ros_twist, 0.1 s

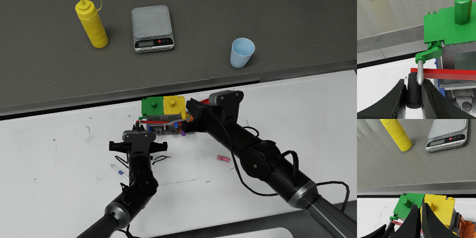R 411 -69 262, 79 47 -40, 28 -85 -45, 0. L 415 88 132, 88 5 -47, -8 -97 -24, 13. Camera 161 1 794, 38 -5 -92, -14 -99 0

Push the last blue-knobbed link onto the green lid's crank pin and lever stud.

right_twist: {linear: {x: 0.066, y: -0.008, z: 0.016}, angular: {x: -0.53, y: 0.01, z: 0.43}}
right_gripper: {position: 0.000}
left_twist: {linear: {x: 0.000, y: 0.000, z: 0.000}, angular: {x: 0.00, y: 0.00, z: 0.00}}
left_gripper: {position: 0.000}
